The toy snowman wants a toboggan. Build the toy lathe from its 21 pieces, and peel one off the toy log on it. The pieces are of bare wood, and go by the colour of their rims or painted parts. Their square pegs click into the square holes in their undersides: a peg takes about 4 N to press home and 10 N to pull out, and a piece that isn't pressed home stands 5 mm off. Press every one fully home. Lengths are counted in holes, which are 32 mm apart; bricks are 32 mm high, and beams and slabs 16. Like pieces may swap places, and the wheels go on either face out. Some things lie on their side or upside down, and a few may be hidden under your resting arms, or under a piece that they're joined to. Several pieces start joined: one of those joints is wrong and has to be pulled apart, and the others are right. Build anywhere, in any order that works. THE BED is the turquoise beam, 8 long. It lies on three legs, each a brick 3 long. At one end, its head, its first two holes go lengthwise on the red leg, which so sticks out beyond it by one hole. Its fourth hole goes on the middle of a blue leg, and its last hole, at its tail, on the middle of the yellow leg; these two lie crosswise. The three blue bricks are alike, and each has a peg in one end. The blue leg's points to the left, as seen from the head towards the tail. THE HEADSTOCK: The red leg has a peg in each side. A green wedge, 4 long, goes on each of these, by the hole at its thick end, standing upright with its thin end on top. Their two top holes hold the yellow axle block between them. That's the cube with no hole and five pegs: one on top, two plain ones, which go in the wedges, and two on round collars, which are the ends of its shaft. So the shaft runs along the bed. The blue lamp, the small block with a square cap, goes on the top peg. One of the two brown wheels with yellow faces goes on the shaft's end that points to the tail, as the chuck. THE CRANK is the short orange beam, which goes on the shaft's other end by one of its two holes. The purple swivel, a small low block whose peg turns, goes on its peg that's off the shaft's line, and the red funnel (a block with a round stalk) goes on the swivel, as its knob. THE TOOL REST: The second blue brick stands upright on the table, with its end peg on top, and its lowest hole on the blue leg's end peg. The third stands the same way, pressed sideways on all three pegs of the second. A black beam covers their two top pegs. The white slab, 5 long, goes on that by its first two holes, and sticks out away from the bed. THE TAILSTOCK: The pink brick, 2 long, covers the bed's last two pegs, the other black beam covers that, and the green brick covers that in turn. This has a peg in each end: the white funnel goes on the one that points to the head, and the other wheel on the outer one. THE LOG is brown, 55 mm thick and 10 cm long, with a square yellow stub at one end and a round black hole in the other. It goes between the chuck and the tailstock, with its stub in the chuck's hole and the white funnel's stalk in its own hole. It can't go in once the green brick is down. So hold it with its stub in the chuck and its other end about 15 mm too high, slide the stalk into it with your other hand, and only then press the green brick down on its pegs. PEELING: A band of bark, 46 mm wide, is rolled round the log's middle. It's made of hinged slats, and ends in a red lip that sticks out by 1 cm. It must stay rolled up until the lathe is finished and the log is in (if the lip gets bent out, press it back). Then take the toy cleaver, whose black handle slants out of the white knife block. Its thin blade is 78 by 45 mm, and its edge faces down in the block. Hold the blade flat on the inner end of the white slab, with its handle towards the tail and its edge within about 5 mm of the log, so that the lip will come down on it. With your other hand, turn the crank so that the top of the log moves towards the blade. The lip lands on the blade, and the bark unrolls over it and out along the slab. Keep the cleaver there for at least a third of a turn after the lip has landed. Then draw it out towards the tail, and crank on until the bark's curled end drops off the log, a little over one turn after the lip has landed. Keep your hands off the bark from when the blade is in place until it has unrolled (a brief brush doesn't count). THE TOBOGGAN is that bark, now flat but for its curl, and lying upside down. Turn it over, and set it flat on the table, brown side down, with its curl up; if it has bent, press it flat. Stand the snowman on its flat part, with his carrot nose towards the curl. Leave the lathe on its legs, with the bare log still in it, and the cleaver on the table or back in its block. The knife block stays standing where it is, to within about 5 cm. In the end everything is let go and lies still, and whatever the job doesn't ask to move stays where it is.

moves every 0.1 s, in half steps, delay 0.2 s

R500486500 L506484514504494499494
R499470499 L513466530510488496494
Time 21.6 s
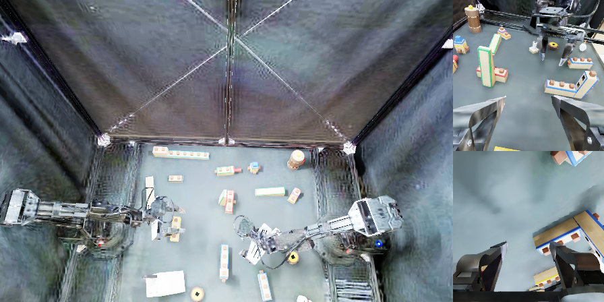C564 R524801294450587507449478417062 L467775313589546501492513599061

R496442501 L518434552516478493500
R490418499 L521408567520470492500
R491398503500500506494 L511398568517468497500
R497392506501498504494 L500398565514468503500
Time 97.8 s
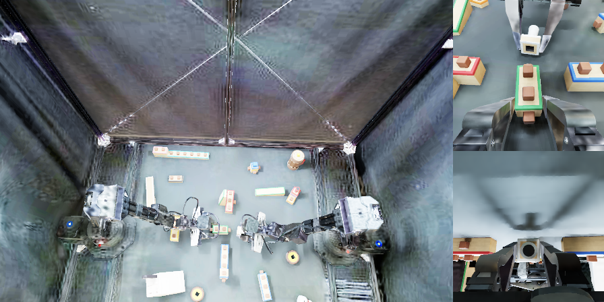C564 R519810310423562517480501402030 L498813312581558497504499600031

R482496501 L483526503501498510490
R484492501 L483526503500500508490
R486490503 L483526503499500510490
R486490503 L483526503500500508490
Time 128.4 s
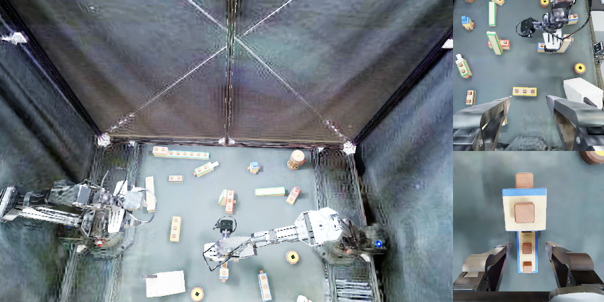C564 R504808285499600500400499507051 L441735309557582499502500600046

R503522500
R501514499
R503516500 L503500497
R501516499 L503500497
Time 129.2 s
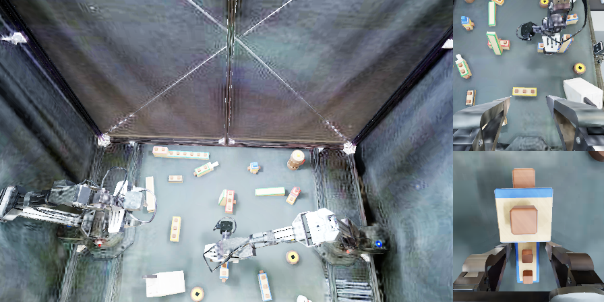C564 R504812285498600500400498507051 L441735309557582499503500600046

R503504500
hold
R501504499
R501504499
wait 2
R500500500
hold
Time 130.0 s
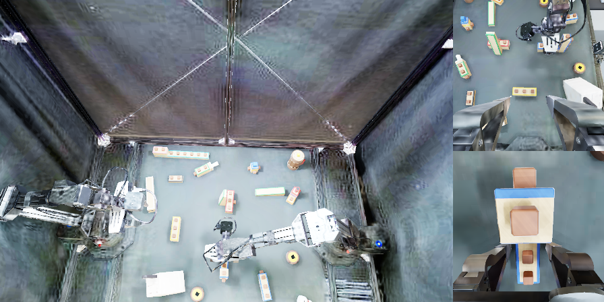C564 R504813285499600500400499507051 L442735309557582499503499600046

R500500500500500500460
R497498500500500500460
R500500500500500500462
R499500501500500500470
R497500500500500500470
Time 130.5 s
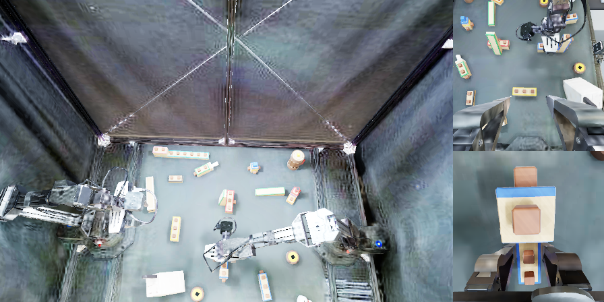C564 R504813285499600500400499507031 L442735309557582499503499600046

R500500500500500500470
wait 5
R500484500
R500472500
R508452520
R514434537
R536438574
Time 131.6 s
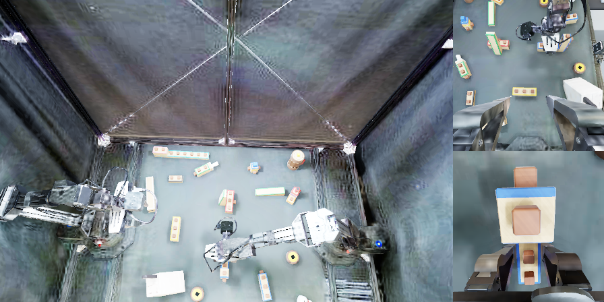C564 R505812285501600500400501506031 L442735309557582499503499600046

R560454606500500503490
R580466618
R590472614500500503490
R590484594
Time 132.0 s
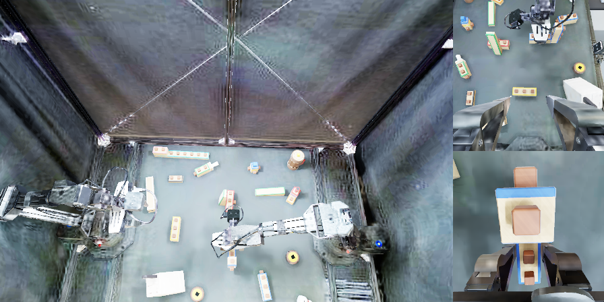C564 R513805297501600500400501505031 L442735309557582499503499600046

R589496578
R556512548
R525522523
R507524507
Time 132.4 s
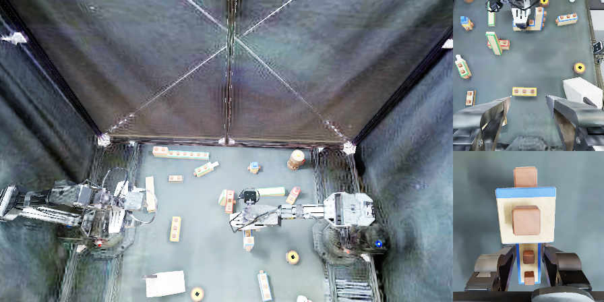C564 R529803313500600501400500505031 L442735309557582499503499600046

R500520503
R501516501
R501510501
R501506501
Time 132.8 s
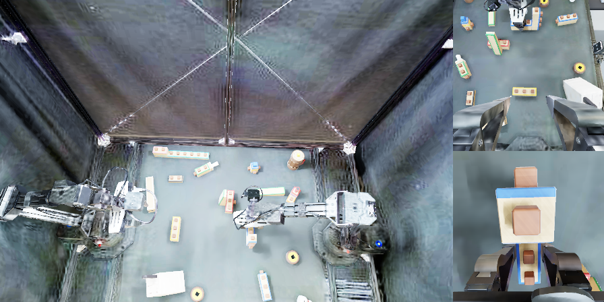C564 R531806315499600501400499505031 L442735309557582499503499600046

R501504501
hold
hold
hold
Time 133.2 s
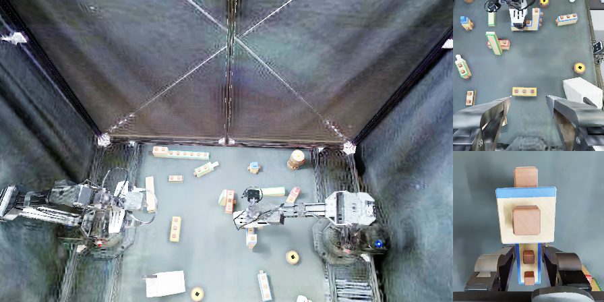C564 R531807315499600501400499505031 L442735309557582499503499600046

R500506503
R499512501499498499490
R499516501
R499514504
R500514506
R500514503
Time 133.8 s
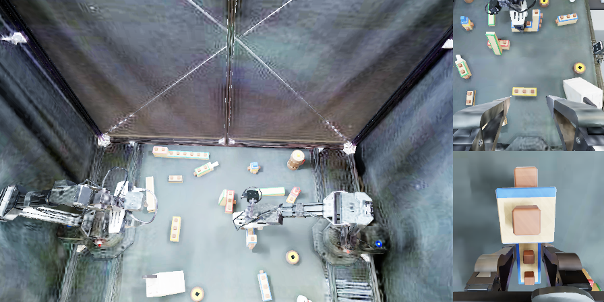C564 R531809314499600500400499503031 L442735309557582499503499600046

R500514503
R500512503
R501512501
R501510501
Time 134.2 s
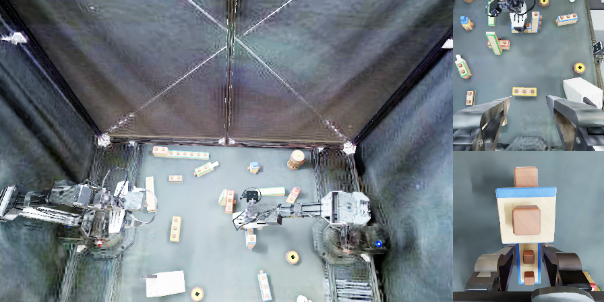C564 R531811315499600500400499503031 L442735309557582499503499600046

R503512503
R499510501
R501512501
R500500500
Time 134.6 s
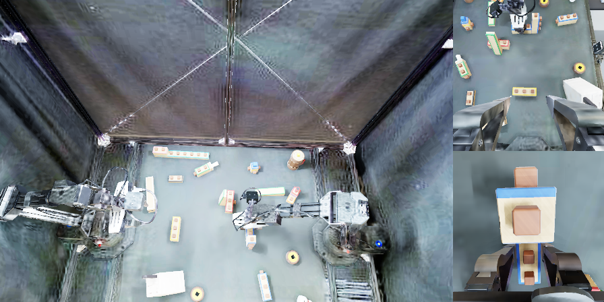C564 R531813315499600500400499503031 L442735309557582499503499600046

R500500500
R503500500
hold
R500500500500500500517
R503500500500500500517
R503500500500500500514
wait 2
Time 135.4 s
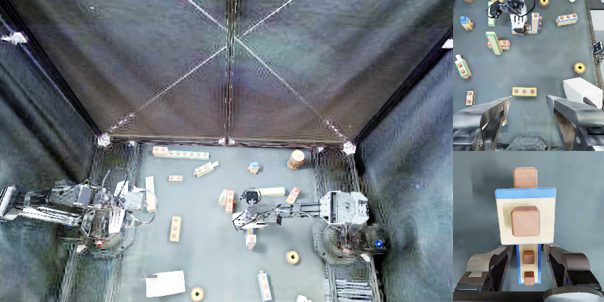C564 R531813315499600500400499503045 L442735309557582499503499600046

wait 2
R499484501 L508514500494492503505
R499472501 L518526502490482507505
R496448501 L530550502482468515500
R493428501 L538572502477458522500
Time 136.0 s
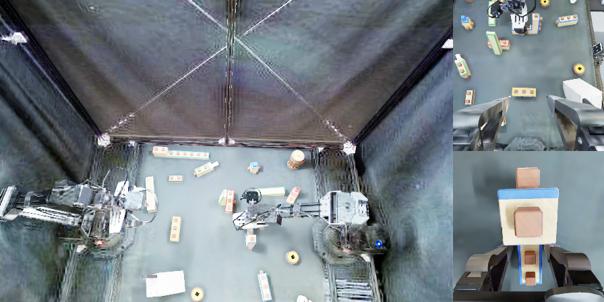C564 R531813315500600500400500503046 L442736309557582499500501600050

R496406496501482507500 L540590506474450528500
R503394492501464510500 L538598507473444530500
R513390487503448514500 L532604510476440530500
R521396482504442516500 L527604510479440530500
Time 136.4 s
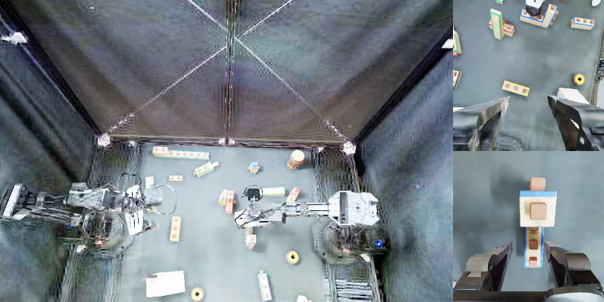C564 R533802314500600500400500496046 L449747309546589500472515595051

R528402478504438516500 L520604511480440528500
R537408475506438514500 L514606514481438530500
R544416476507438513500 L507606513484438530500
R548420478507436513500 L500606511486438528500
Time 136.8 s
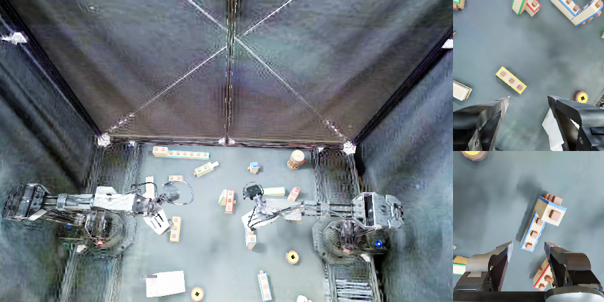C564 R537784312491600501409492460046 L455763310531595501436520574051

R551426478510436513500 L493604513488436528500
R554430478510438513500 L486604514490436530500
R555436479511438511500 L480604514493438530500
R558440482513438510500 L474600514494438528500
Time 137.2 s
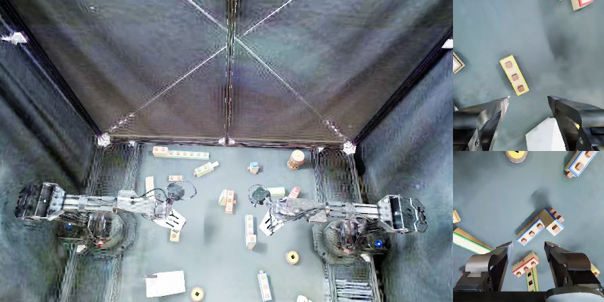C564 R546770308483598501433489426046 L456781311515599501410513541051

R558446485513442510500 L476584510497458520500
R558452485513444510500 L479568507499476513500
R551462486511452509500 L482550504500490508500
R544470488510458507500 L482536504500494506500
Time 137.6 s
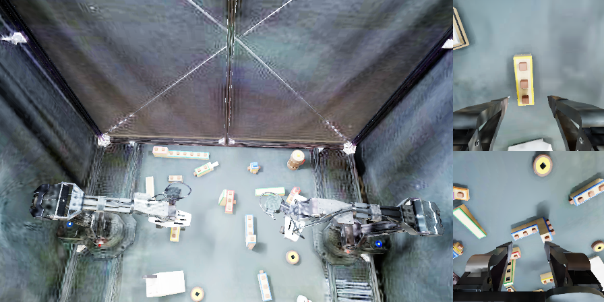C564 R557759306475597501467492406046 L455796312502600501400502510051

R533480490507466504500 L483522506
R526486492506474503500 L484512504
R510494493503486500500 L484508504
R501500493501494499500 L484506504
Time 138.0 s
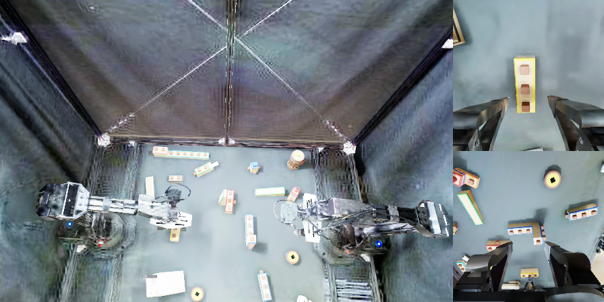C564 R565753304469595501492498400046 L455801312501600500400501507051

R497502494 L484506504
R496504496 L484506504
R494504497 L484506504
R494504497 L484506504
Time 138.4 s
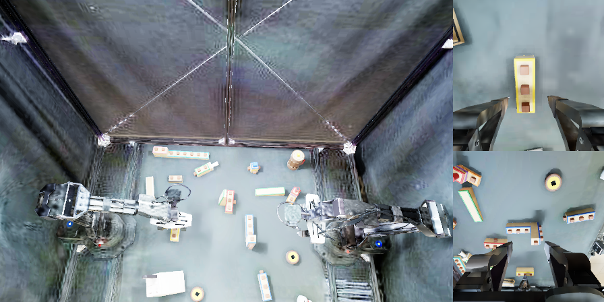C564 R567752304469595501496500400046 L455801312501600500400501507051

R494502497 L487504504
R494502497 L490502504
R494502497 L490504504
R494502497 L491502503
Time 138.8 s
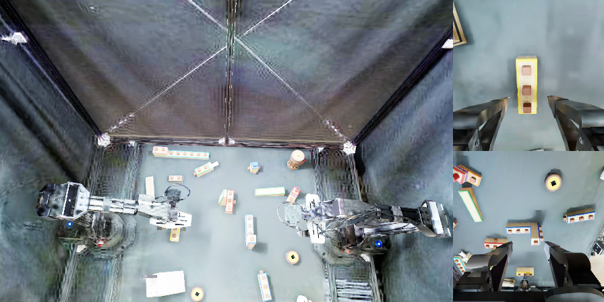C564 R567752304469595501496500400046 L454801312500600500400500507051

R494502497 L489504503
R496502499 L489502503
R496500499 L490502501
L490504501
L489502503
L489502503
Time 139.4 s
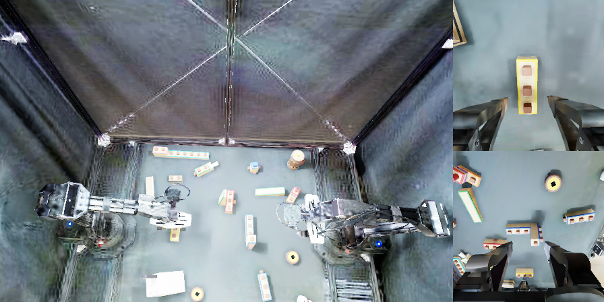C564 R567753304470595501496500400046 L454801313500600500400500506051

L490504501
L489504503
L489502503
L490504501
L491502503
L491502503
L489502503
L491502503
L490502504
L491502503
L490510504
L491518503
L494530503
L493536501
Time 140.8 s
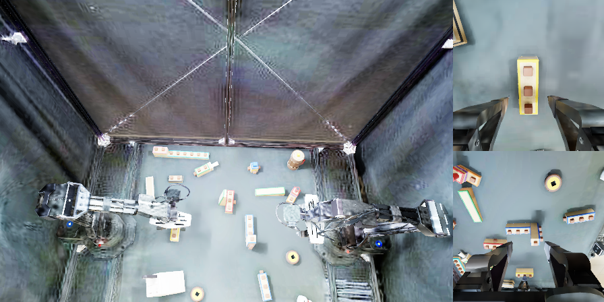C564 R566753304469595501496500400046 L454802313500600500400500506051

L493528501
L494524503
L493526501
L493524501
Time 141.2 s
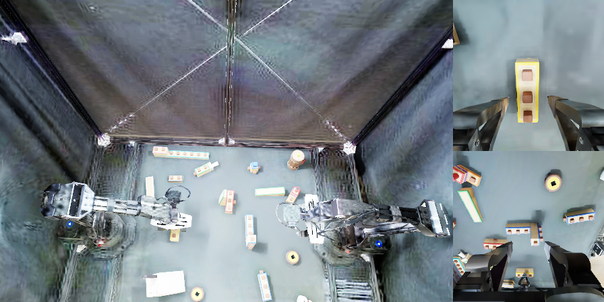C564 R566753304469595501496500400046 L454806313500600500400500506051

L493520501
L493520501
L491518503
L493516501
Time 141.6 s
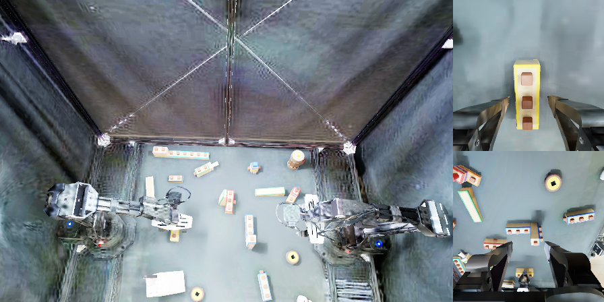C564 R566753304469595501496500400046 L454810313500600500400500506051

L493514501
L491510503
L491506503
L492504500
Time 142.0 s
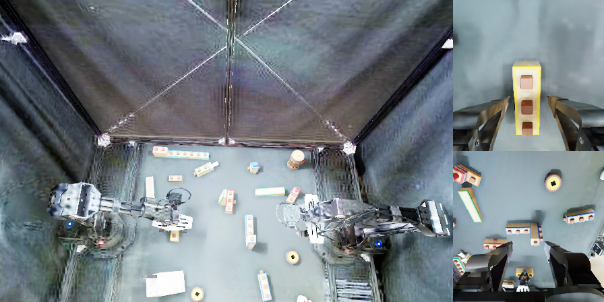C564 R566753304469595501496500400046 L454812313500600500400500506051

L491504503
L490504501
L491502503
L493502501
L493502501
L491504503
L493502501
L493502501
L493502501
L493502501
L490502501
L493502501
L491502503
L493502501
L493502501
L493502501
L491502503
L491502503
L494502503
L494502503
L496500501
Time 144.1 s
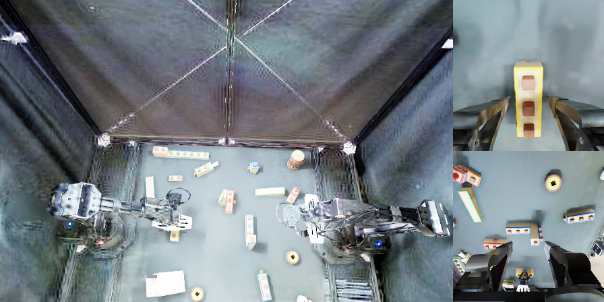C564 R566753304469595501496500400046 L453813313500600500400500506051

L496500501
L497500500
L499500499
L500498500500500500460
L501498499500500500460
L501498499500500500463
L500498500500500500470
L500498500500500500470
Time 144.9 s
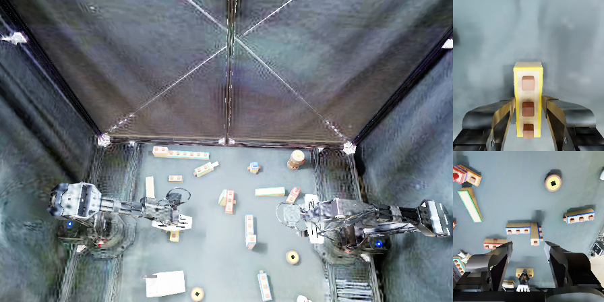C564 R566753304469595501496500400046 L453813313500600500400499506031

L500498500500500500470
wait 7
L503484500
L504470499
L523452494500516497490
L541442490500530497490
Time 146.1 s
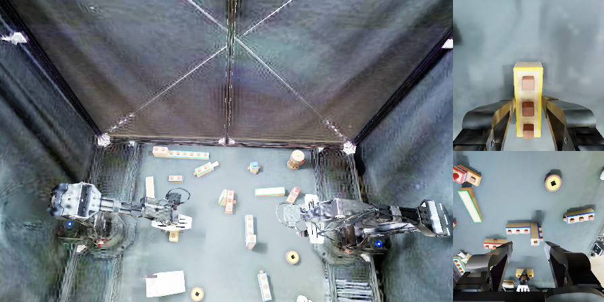C564 R566753304469595501496500400046 L453812313498600500400498506031

L564448482500550497490
L579460475500562497490
L585474469500568497490
L584480465500568500490
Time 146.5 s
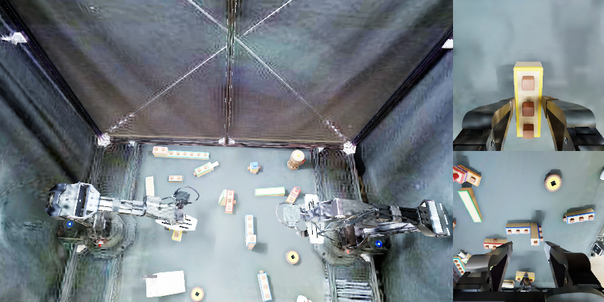C564 R566753304469595501496500400046 L460804311499600500404499526031

L584482462500568500490
L582484461500568500490
L579486458500570497490
L578486457500570497490
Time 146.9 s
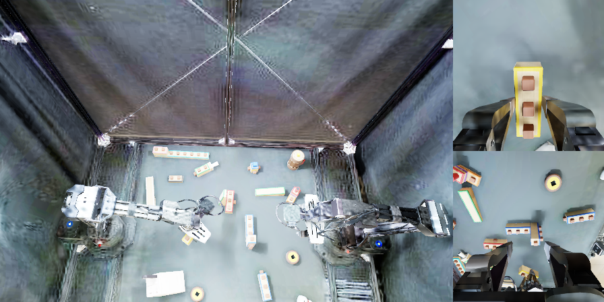C564 R566753304469595501496500400046 L474800306498600501423498564031

L577488452499570499490
L574488450499568499490
L570488448500568497490
L568488447500568497490
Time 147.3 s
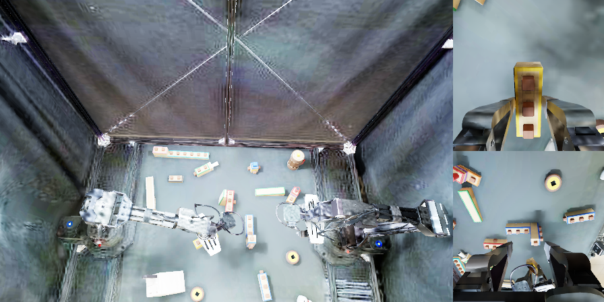C564 R566753304469595501496500400046 L487799299498600501458499591031

L564494445500568497490
L560498447500566497490
L540512463500542497490
L524520479499520496490
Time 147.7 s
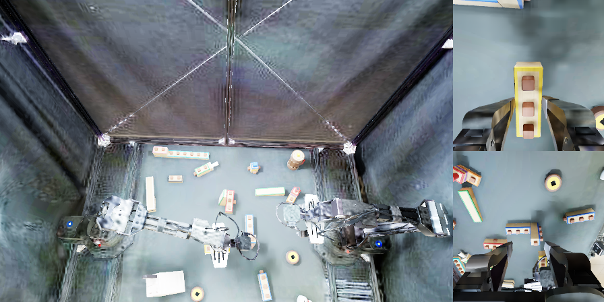C564 R566753304469595501496500400046 L498799290498600501499499600031

L516518490499508496490
L514514497499504496490
L509506497
L506498497
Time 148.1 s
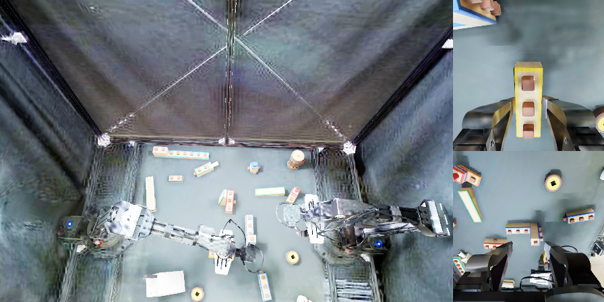C564 R566753304469595501496500400046 L501803287497600501513499599031

L504496499
L504496499
L504494499
L503496500
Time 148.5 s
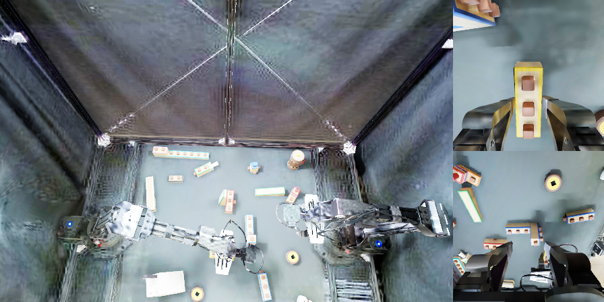C564 R566753304469595501496500400046 L502804286498600501513499599031

L504494499
L504494499
L504496499
L503494497
L504494499
L504494499
L504494499
L504492499
L504494499
L504494499
L503494497
L503494500
L501494499
L503494500
L501494501
L503494500
L501494499
L503494500
L503494500
L501500499
L503506500500498497490
L501508499
L499512501
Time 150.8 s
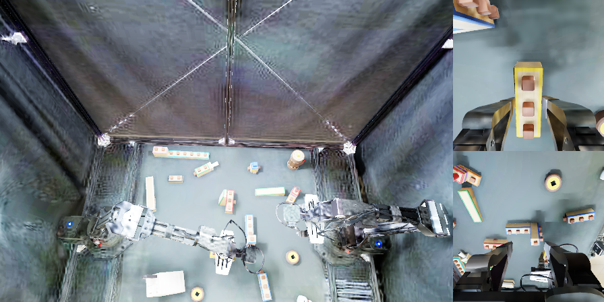C564 R566753304469595501496500400046 L503804286499600501514499599031

L496518501
L496518501
L494522500
L494522503
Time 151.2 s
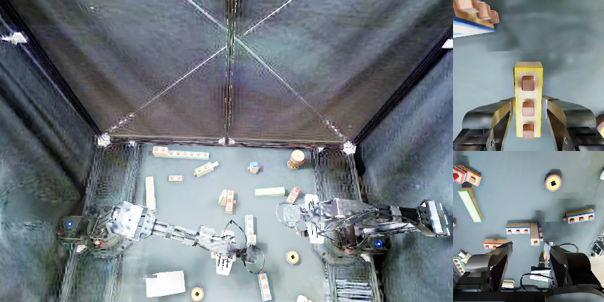C564 R566753304469595501496500400046 L503805286501600501514499599031

L493522501
L494522503500498500490
L496524501
L494520503
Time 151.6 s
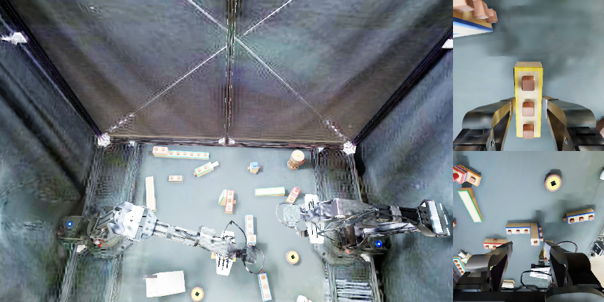C564 R566753304469595501496500400046 L504807286501600501514499599031

L493518501
L491518503
L494518503
L493520501
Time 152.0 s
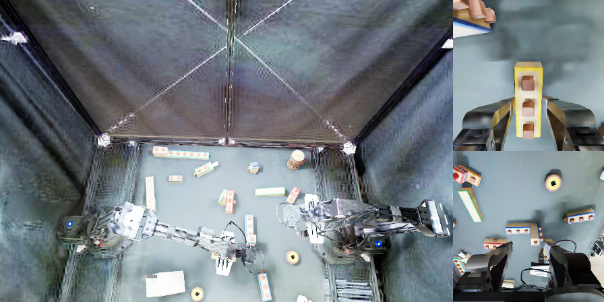C564 R566753304469595501496500400046 L504809286502600500514499599031

L493520501
L493520501
L493518501
L491520503
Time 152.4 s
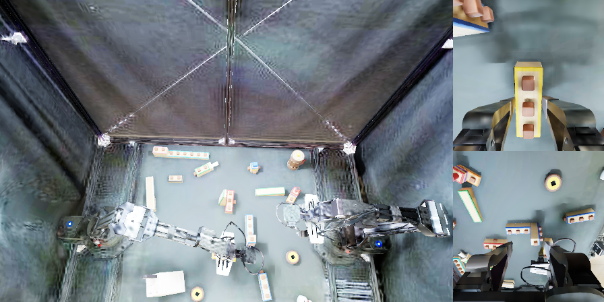C564 R566753304469595501496500400046 L504811286502600500514499599031

L491516503
L493514501
L493510501
L493510501
